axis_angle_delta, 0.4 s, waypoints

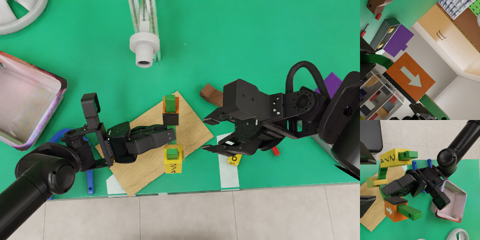R 411 -63 298, 8 69 -72, 99 -11 0, 47. L 461 18 161, 15 -98 13, -69 -1 72, 12. Camera 207 4 978, 33 -1 -94, -4 -100 0

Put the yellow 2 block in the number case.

right position: -3.3 3.6 1.7; rotation: -0.06 0.06 1.00 6.9; gripper: 4.7
left position: 0.0 0.0 0.0; gripper: 0.0
